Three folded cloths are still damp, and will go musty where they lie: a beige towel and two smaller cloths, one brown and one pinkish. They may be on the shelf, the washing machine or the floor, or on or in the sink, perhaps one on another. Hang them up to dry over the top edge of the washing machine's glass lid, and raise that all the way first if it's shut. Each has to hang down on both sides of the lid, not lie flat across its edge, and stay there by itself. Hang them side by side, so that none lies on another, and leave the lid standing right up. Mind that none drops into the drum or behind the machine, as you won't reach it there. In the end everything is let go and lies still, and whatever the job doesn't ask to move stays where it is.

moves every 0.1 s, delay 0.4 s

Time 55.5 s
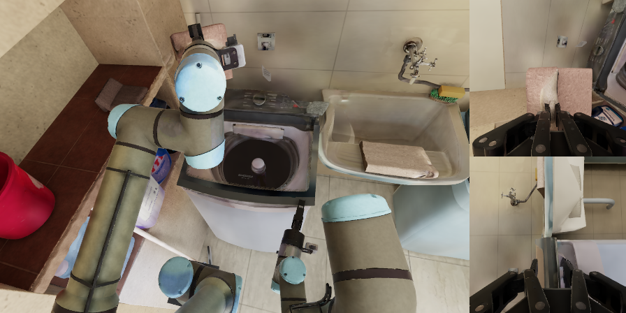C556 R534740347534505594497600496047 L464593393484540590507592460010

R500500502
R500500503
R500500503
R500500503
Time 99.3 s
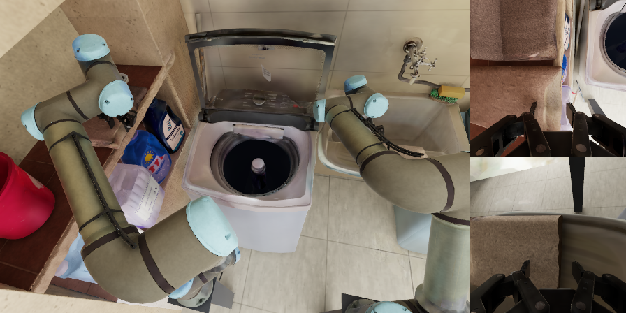C556 R609737400528588463406533508071 L380653386472596506594529480051

L501503500
L501503500
L500503500
L500503500
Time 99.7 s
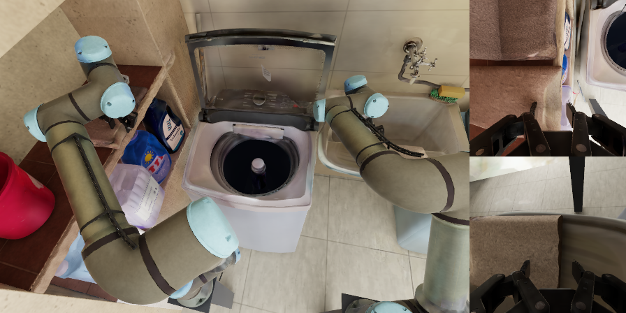C556 R609737400528588463406533508071 L380654386471595506593530481051

L500503500
L500502500
L500502500
L500503500
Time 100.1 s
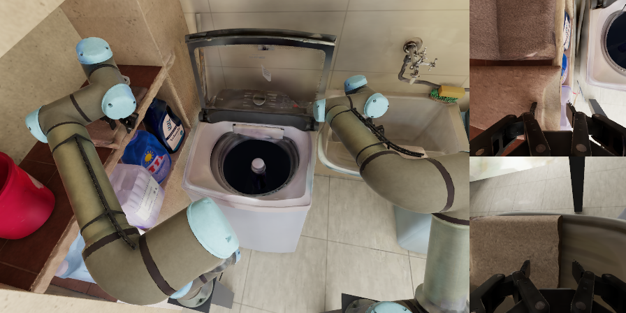C556 R609737400528588463406533508071 L380655386471595506593530481051

L500503500
L500503500
L500503500
L501503500
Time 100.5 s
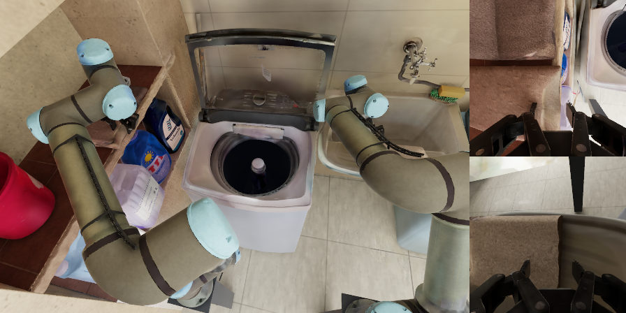C556 R609737400528588463406533508071 L380656386471595506593530481051

L501503500
L500502500
hold
hold
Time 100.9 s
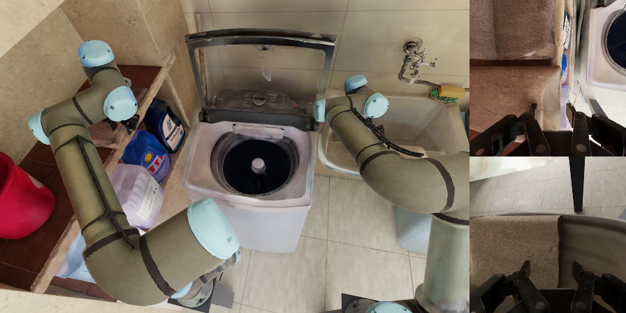C556 R609737400528588463406533508071 L380657386471595506593530481051

hold
L500501500500500500460
L500501500500500500460
L500501500500500500460
L501502499499500499465
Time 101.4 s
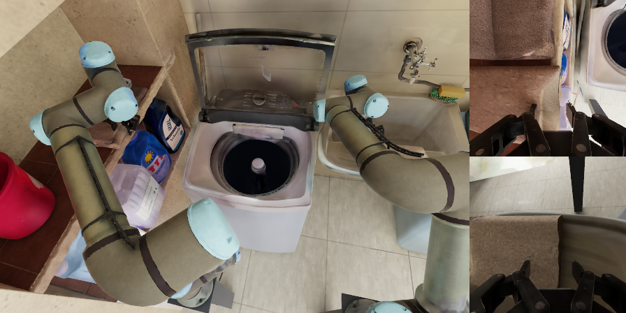C556 R609737400528588463406533508071 L380658386471595506593530481051

L501502500499500500466
L501502500499500500466
L501503500499500500467
L500503500499500499468
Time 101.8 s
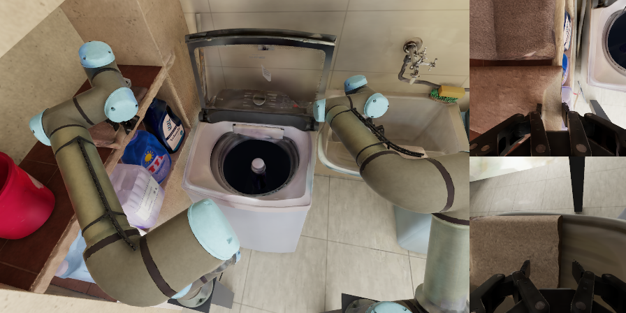C556 R609737400528588463406533508071 L380657386470595506593531481034

L500503500499500499468
L500503500
L500503500
L500503500
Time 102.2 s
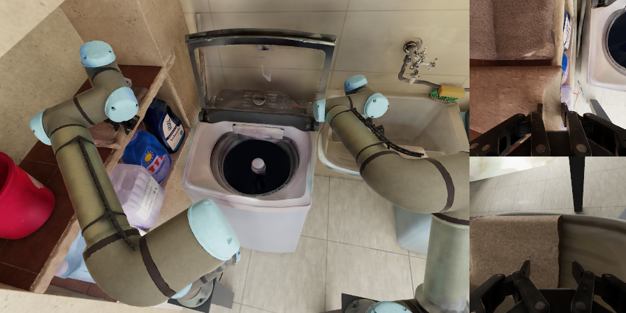C556 R609737400528588463406533508071 L380657386470595506593531481032

L500503500
L500503500
L501502500
hold
L501501500
L500500500
hold
L500499500
L501499500500500500471
L501499500500500500472
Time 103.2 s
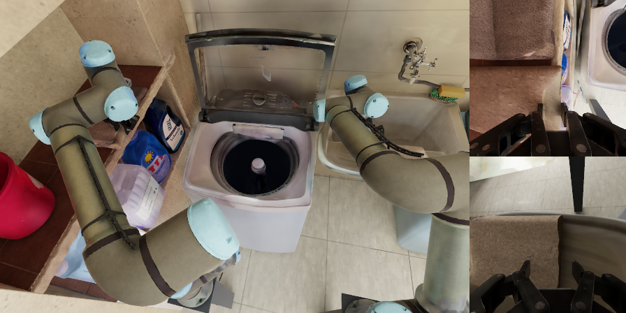C556 R609737400528588463406533508071 L380657386470595506593530480031

L501499500500500500475
L501498500500500500477
L502498500500500500482
L502498500500500500490
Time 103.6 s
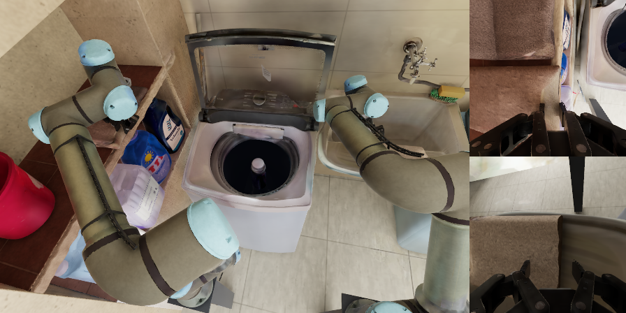C556 R609737400528588463406533508071 L380657386470595506593530480024

L501498500500500500490
L501499500500500500490
hold
hold
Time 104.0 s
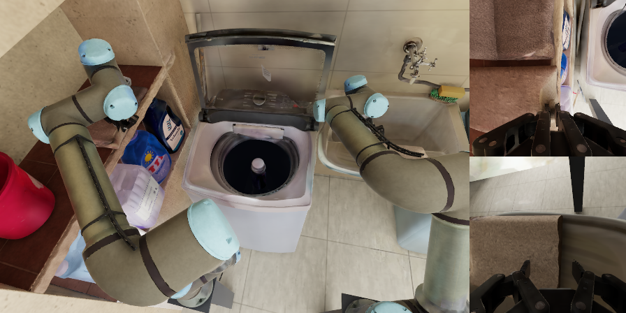C556 R609737400528588463406533508071 L380656386470595506593530480010

hold
L510486498502500508490
L521472496503500515490
L529461494505500520490
L529462494504500520490
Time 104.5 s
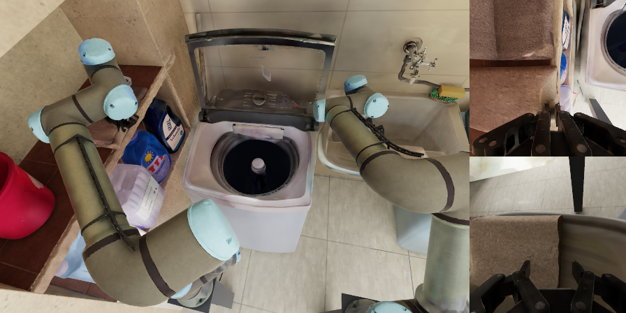C556 R609737400528588463406533508071 L381656386470595506593530480010

L530460494505507516490
L532461494504513512490
L533458493505518509490
L534459494504518509490
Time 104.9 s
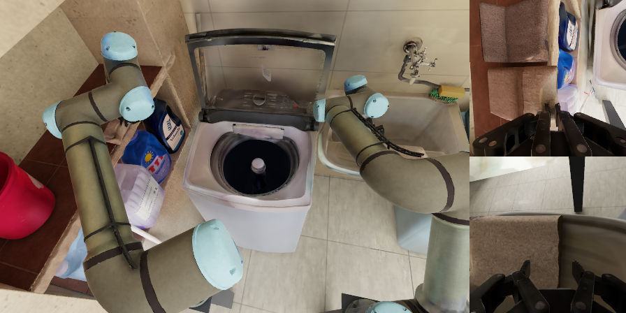C556 R609737400528588463406533508071 L388646384454588509586547482010

L534457494505519509490
L534458494504519509490
L535457493505518509490
L535458493504518509490
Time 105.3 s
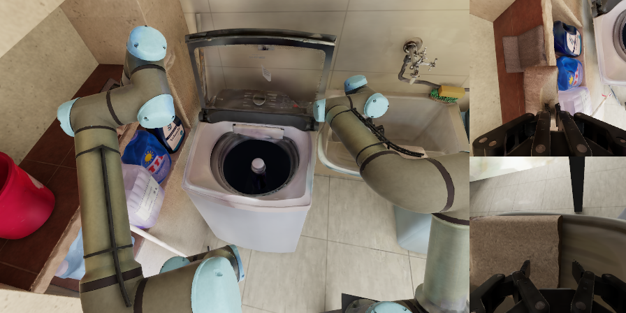C556 R609737400528588463406533508071 L400631382443579523574561472010

L522473496503511505490
L509488498501505502490
hold
hold
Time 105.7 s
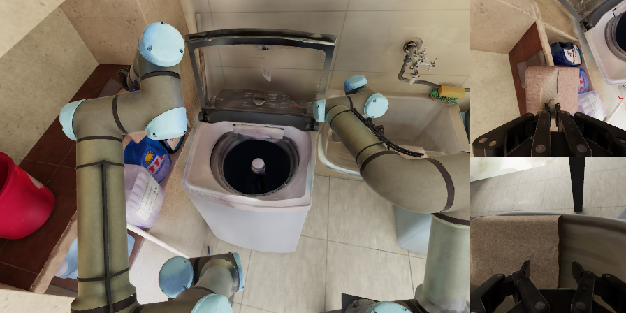C556 R609737400528588463406533508071 L413616380442571540558571460010

hold
hold
hold
hold
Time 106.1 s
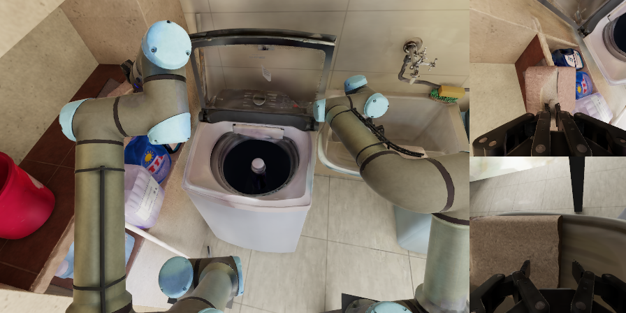C556 R609737400528588463406533508071 L417611379443568546553573457010

hold
L503498509501502500490
L513492534502508499490
L529483569505516498490
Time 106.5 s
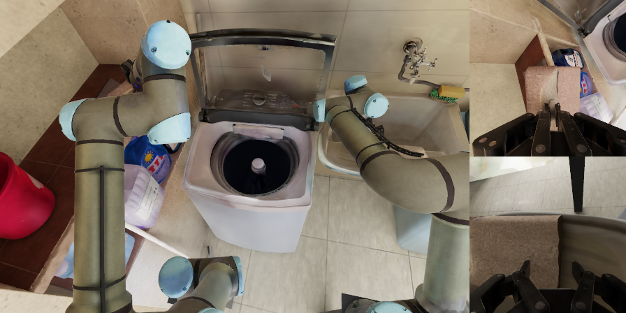C556 R609737400528588463406533508071 L417611379443568546553573457010

L547475602508524497490
L564470625511530498490
L578468638514535500490
L554481589510523501490
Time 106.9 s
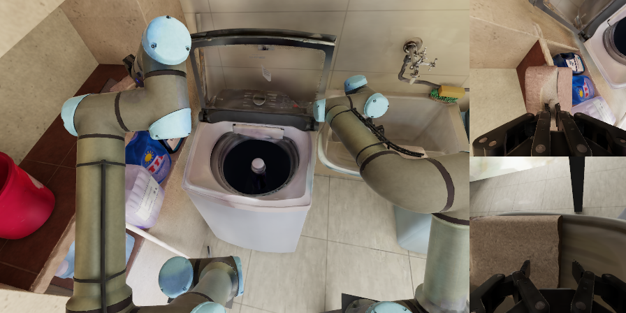C556 R609737400528588463406533508071 L419609387446567550551574455010

L560483588511524502490
L574482595514528504490
L565485583512525504490
L564491569513523506490
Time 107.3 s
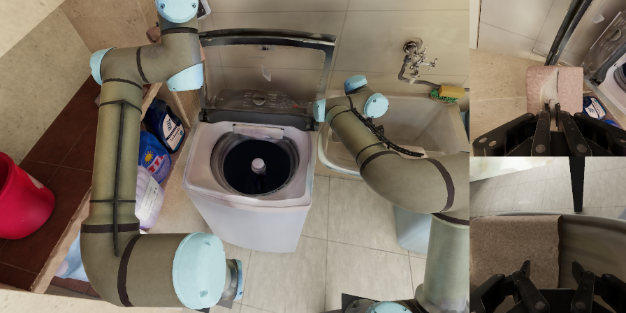C556 R609737400528588463406533508071 L442599431471559575534580450010

L568492566515523507490
L586494577519528508490
L566499553515521507490
L542501530510513505490
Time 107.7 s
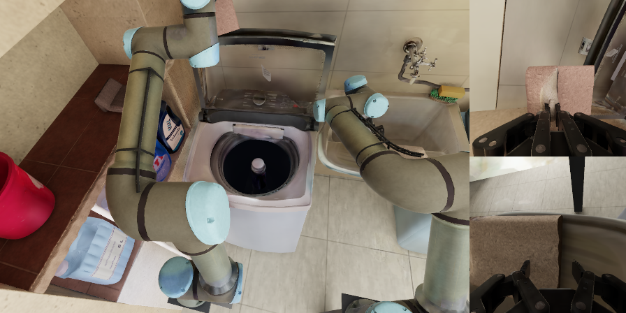C556 R609737400528588463406533508071 L464593461494546589516588455010

L519501512505506502490
L506500502
hold
hold
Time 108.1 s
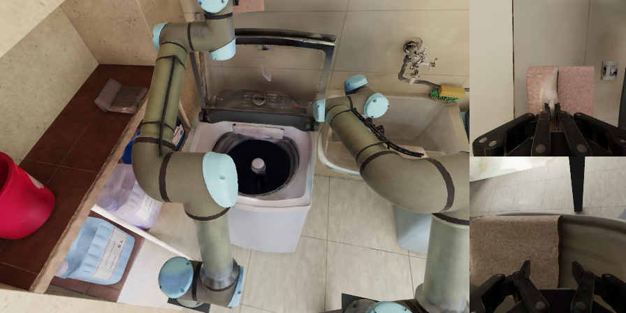C556 R609737400528588463406533508071 L489591484517528594496596472010

hold
hold
L500506498
L498522494499500501490
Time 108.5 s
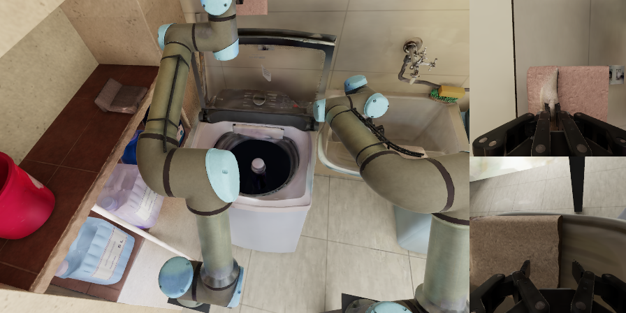C556 R609737400528588463406533508071 L492591486520526595495597475010

L497542487497500501490
L495556479497500501490
L494561474497500501490
L494556473497500501490
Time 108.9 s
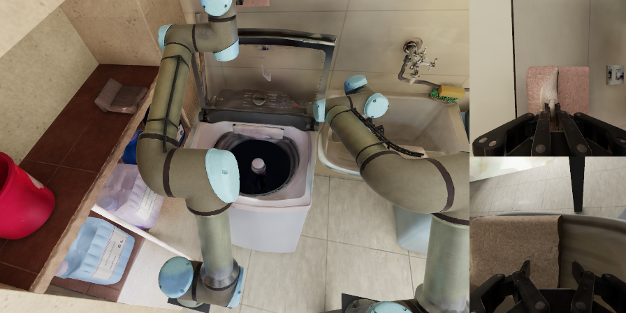C556 R609737400528588463406533508071 L492593485520526595495597475010

L495538479
L497517489
L499503497
hold
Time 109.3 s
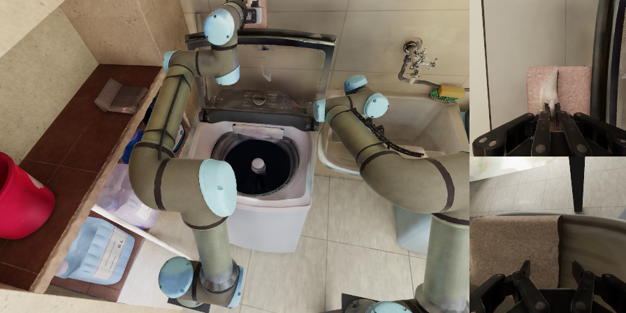C556 R609737400528588463406533508071 L491613478520530593493596471010

hold
hold
hold
hold
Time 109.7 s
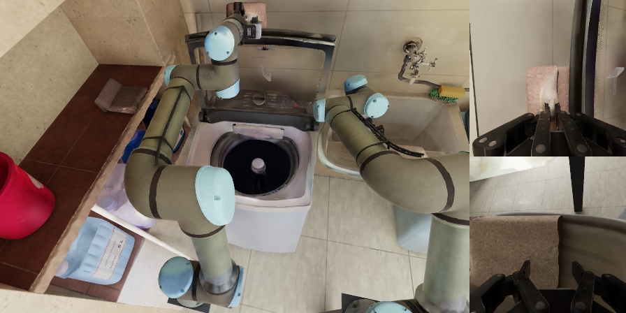C556 R609737400528588463406533508071 L490620474520531593493595470010

L499503495501500499490
L498506490503500499490
L497508486504500499490
L496508486504500499490
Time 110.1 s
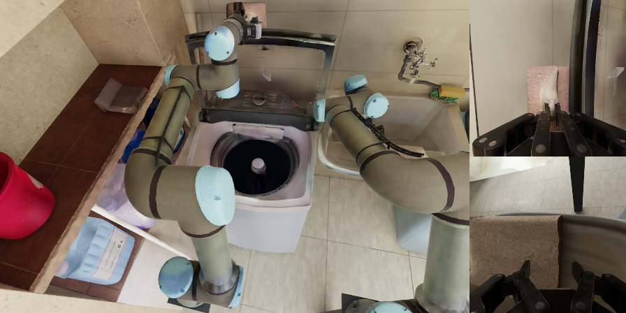C556 R609737400528588463406533508071 L490620474520531593493595470010

L496508486503500499490
L496508486503500499490
L497508486503499499490
L497507488503499499490
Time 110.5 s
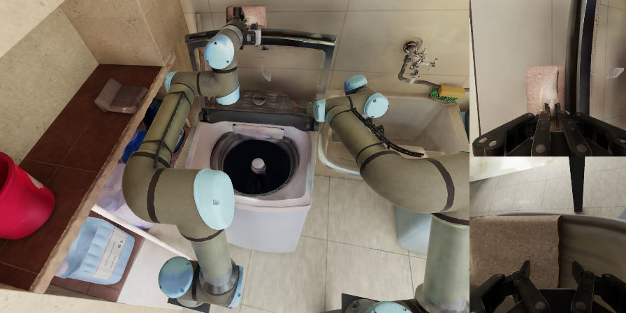C556 R609737400528588463406533508071 L490622471520528594494596473010

L497510491503500499490
L499512493503500499490
L499515494504500499490
L499515494504500499490
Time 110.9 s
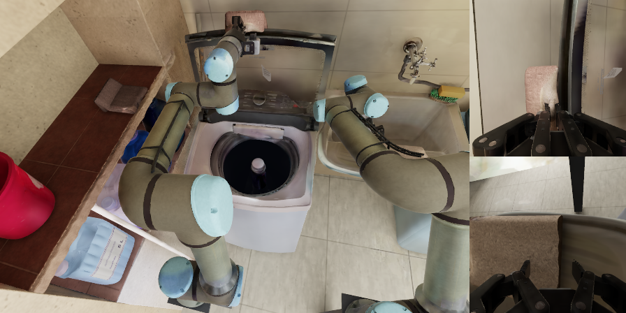C556 R609737400528588463406533508071 L488625466520523595495597477010

L499517494503500500490
L498517494503500500490
L498517495503500500490
L499514496
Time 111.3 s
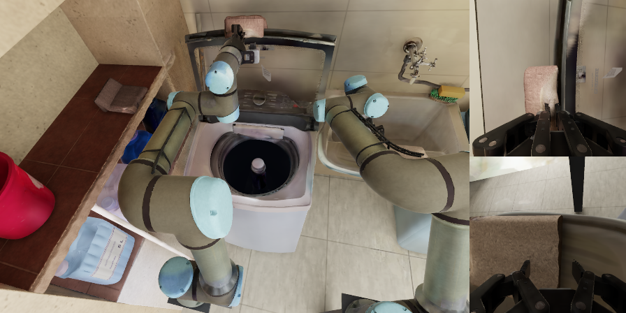C556 R609737400528588463406533508071 L488629463520519596496598482010

L500515500502500499490
L500516502503500499490
L501519504504500499490
L501518504503500499490
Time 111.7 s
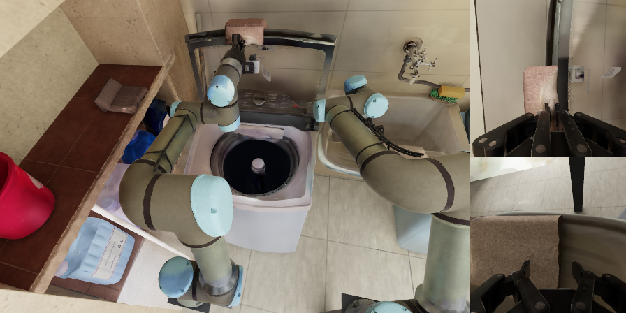C556 R609737400528588463406533508071 L487634461520514597497599486010

L501518504503500499490
L501518504503500499490
L501518504503500499490
L501516504
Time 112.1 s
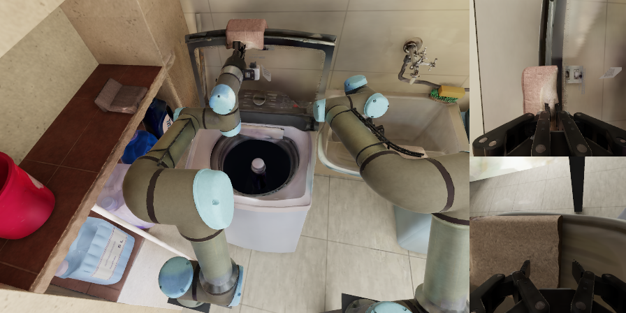C556 R609737400528588463406533508071 L487639461520510597498600490010

L501511502
L501506501
L501503500501500500540
L500502500501500500540
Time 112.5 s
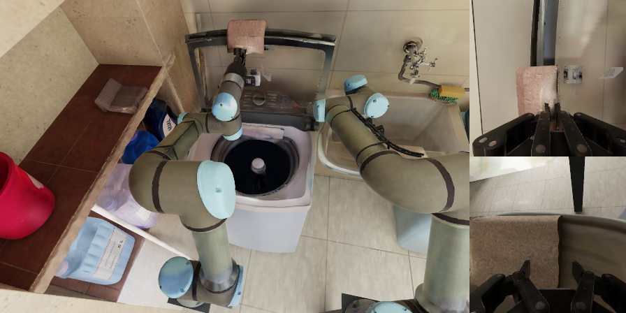C556 R609737400528588463406533508071 L487645463520506598499600494010

L500502500500500500540
L500502500499500500529
L500500499500500500517
L500499499501500500505
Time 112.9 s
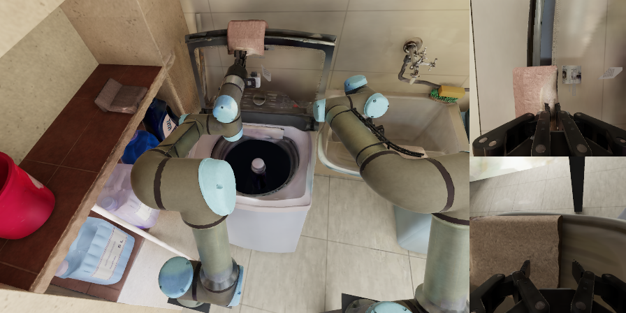C556 R609737400528588463406533508071 L488646463520505598499600495016

hold
hold
hold
hold
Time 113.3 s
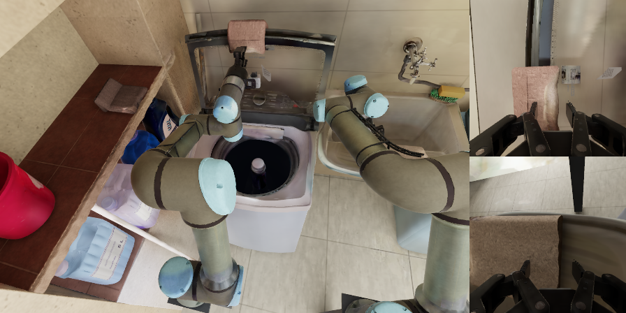C556 R609737400528588463406533508071 L488647463520505598499600495050

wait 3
L494488491
L488475482
L482464474
L482464474
L482464474
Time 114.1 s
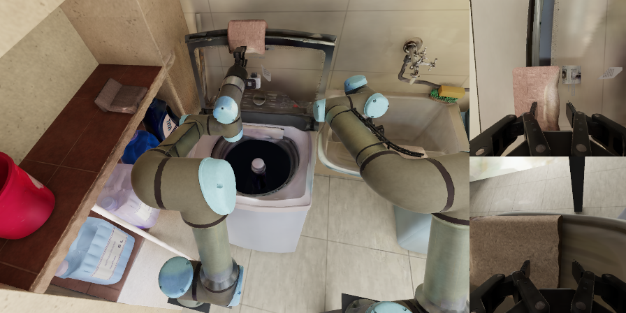C556 R609737400528588463406533508071 L488646463520505598499600495050

L482465475
L488477484
L495490493
hold
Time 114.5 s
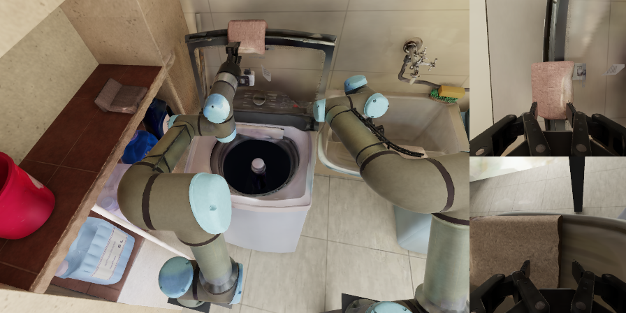C556 R609737400528588463406533508071 L482635454521505598499600495050

hold
L499500501499500500500
L495501504498499499500
L490503509495497498500
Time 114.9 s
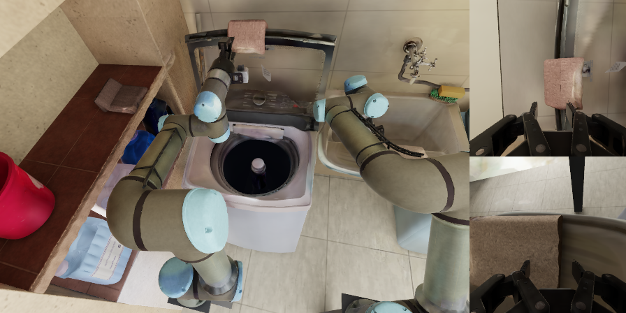C556 R609737400528588463406533508071 L478628449520505598499600495050

L483504513493495496500
L477507517491494494500
L472509520489493493500
L467512522487492492500
L463514522485490492500
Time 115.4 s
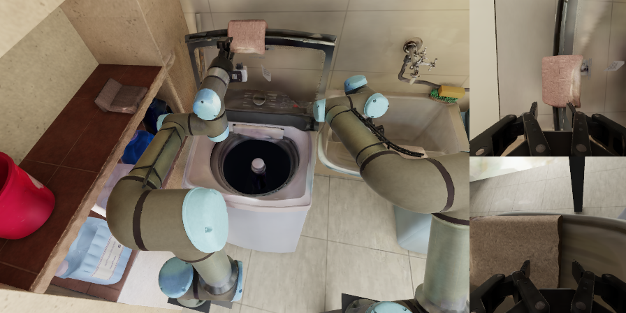C556 R609737400528588463406533508071 L476629451519509598501600491050

L457515521484488491500
L454516519483486490500
L450517516483485489500
L448518511482484489500
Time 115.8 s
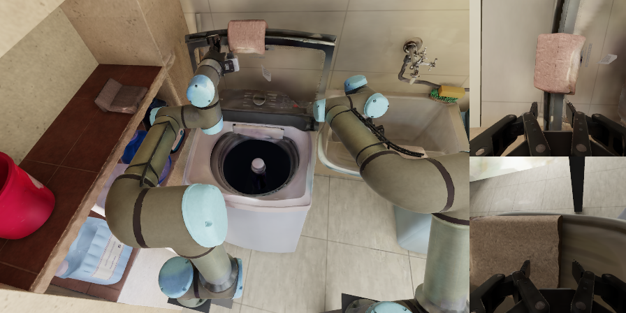C556 R609737400528588463406533508071 L466633458511522597511597477050

L446519506482483489500
L445518501481482489500
L445518495481481489500
L445516489481480489500
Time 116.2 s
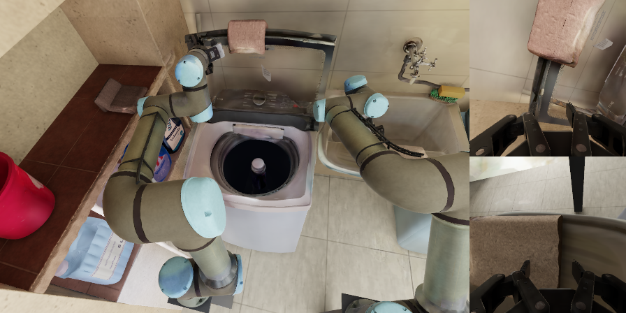C556 R609737400528588463406533508071 L449640465499542591529587460050

L446516483482479490500
L447513478482479491500
L450511473483479492500
L453509469483479492500
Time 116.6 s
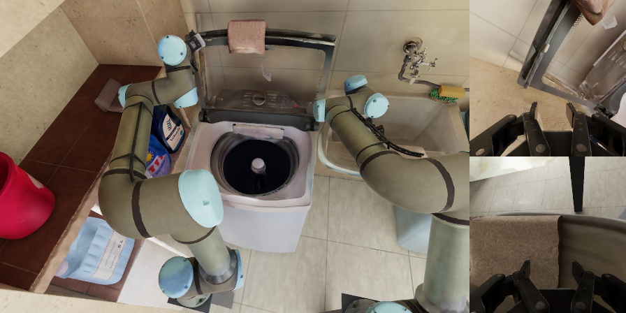C556 R609737400528588463406533508071 L429647464487564576551570450050

L456507466484479493500
L460504464485480494500
L464502463486482495500
L469501462487483495500
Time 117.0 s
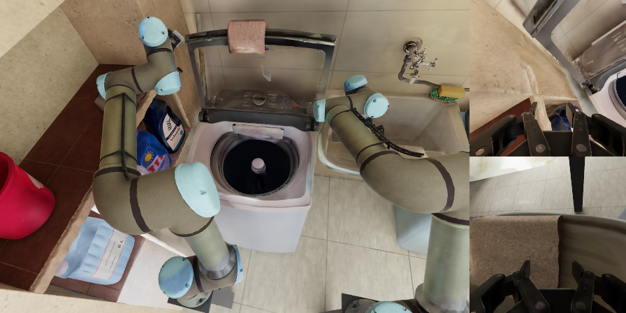C556 R609737400528588463406533508071 L411652456478581554571551452050

L472499463488484496500
L477498465489485497500
L480497469490487498500
L484497473491489498500
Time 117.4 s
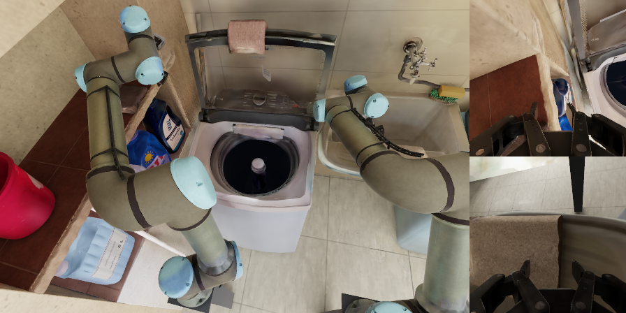C556 R609737400528588463406533508071 L397654442474592531585537463050

L487496478493492498500
L491497483495494499500
L494498490498496500500
L497499495
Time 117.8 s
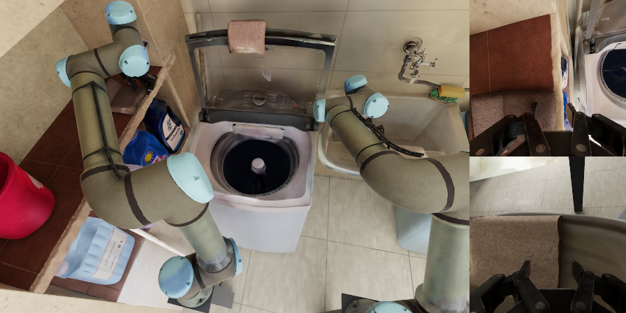C556 R609737400528588463406533508071 L389654429474596513592529474050

L499498498
hold
hold
hold
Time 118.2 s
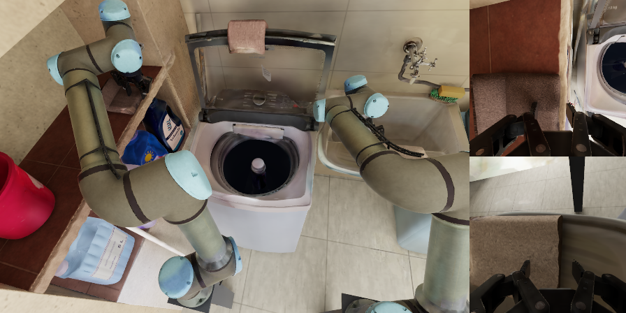C556 R609737400528588463406533508071 L386653424474597505594526479050

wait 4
L499501500500500500491
L499502500500500500491
L499503500500500499491
L499502499
hold
L500502499
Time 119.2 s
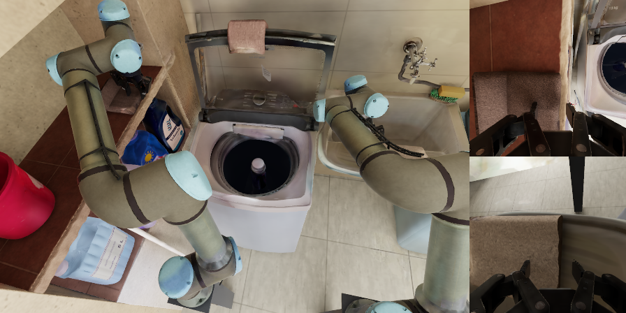C556 R609737400528588463406533508071 L386653424474596505594526480046

L500502500
L499503500
L499503500
L499502500
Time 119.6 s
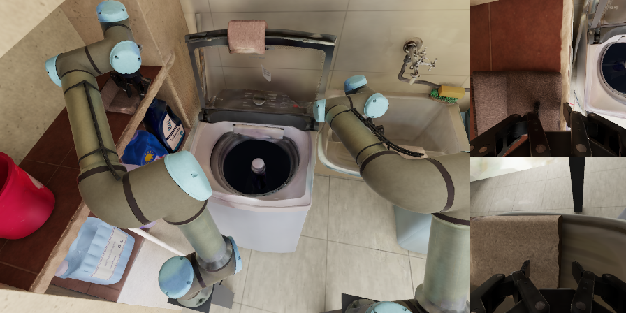C556 R609737400528588463406533508071 L385653423475597505595526480041

L500502500
L500502500
L501503500
hold
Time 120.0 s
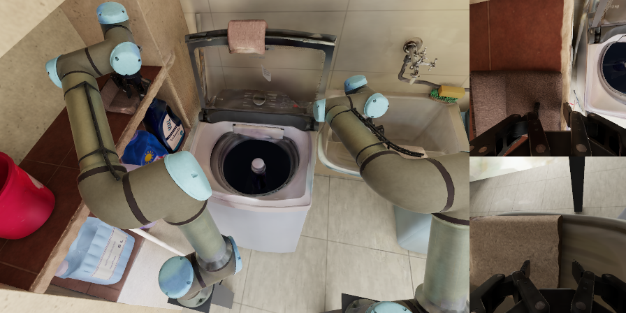C556 R609737400528588463406533508071 L385654423475597505595526480041

L501502500
L501502501
L501503501
L500502501
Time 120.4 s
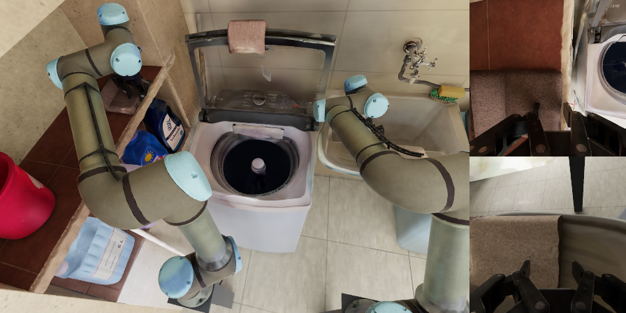C556 R609737400528588463406533508071 L385655423475597505595526480041

L501503500
L501503500
L501504500
L500503501
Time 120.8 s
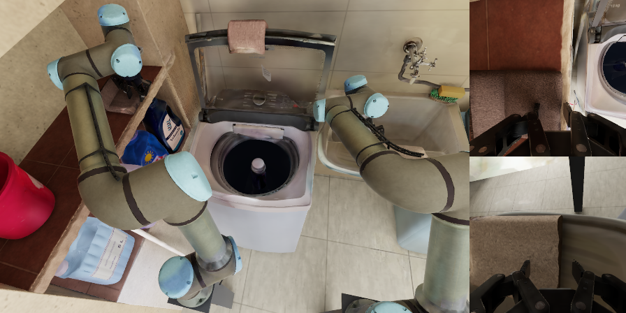C556 R609737400528588463406533508071 L385656423475597505595526480041

L501502501
L501503501
L501504501
L500500500
